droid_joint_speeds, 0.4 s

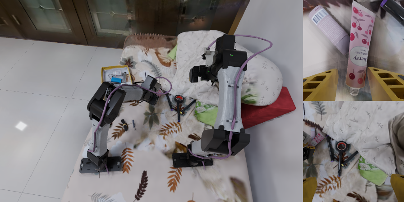R joints -12 78 98 -82 -6 -10, 283 -275 317, 48 0 -88, -1 -100 0, 94. L joints -36 117 71 -14 0 -1, 381 -49 19, 41 -29 -87, -58 -81 0, 38. Camera -179 -8 868, 54 -3 -84, -5 -100 0

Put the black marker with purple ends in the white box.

[0.00, 0.00, 0.00, 0.00, 0.00, 0.00, 0.00, -0.10, -0.17, 0.22, -0.48, -0.10, -0.31, 0.59]
